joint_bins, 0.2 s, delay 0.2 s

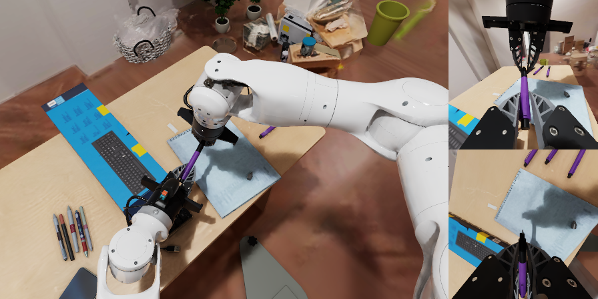R joints -20 -39 15 -92 162 -15 -78, 498 -209 145, 25 2 -97, -87 -43 -23, 13. L joints 75 -81 -55 -88 0 14 -31, 470 -145 130, 47 -84 -27, -88 -44 -18, 14. Camera 155 2 763, 40 -34 -85, -64 -77 0

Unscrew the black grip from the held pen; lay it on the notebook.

94 159 130 105 125 129 213 0 128 128 128 128 128 128 128 0
